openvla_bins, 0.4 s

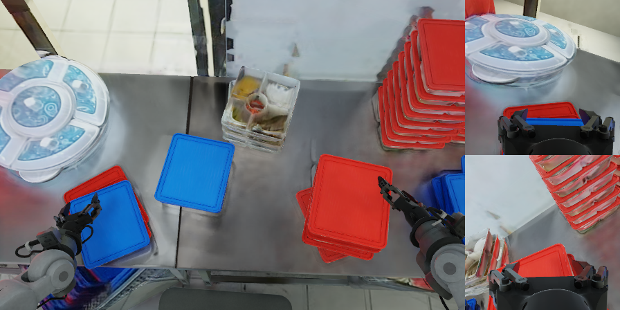R 408 78 1039, -9 -47 88, 83 45 33, 87. L -430 127 1163, -11 -50 86, 94 -33 -8, 85. Camera 1261, 0 -41 -91

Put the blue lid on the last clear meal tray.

128 128 128 128 128 128 250 85 163 116 126 112 113 246
